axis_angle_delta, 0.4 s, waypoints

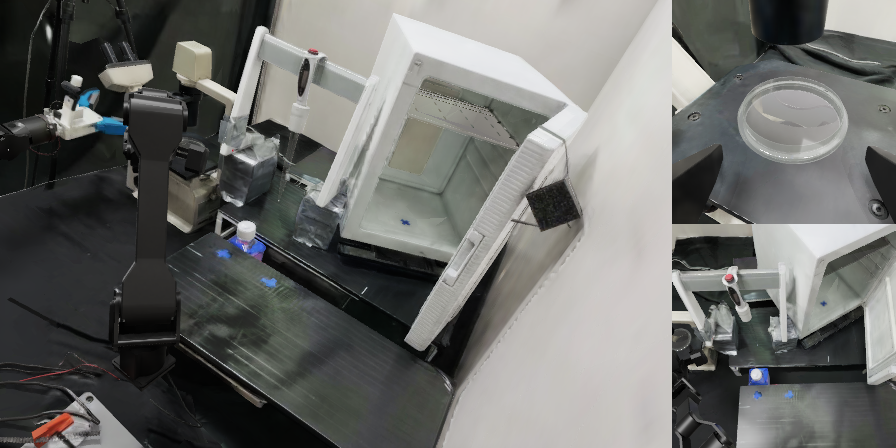R 424 398 57, 84 37 -39, 41 -91 2, 85. Camera -313 -328 616, 79 29 -54, 50 -82 28

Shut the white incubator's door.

position: -10.8 -7.3 7.6; rotation: 0.12 -0.06 0.99 8.3; gripper: 8.6
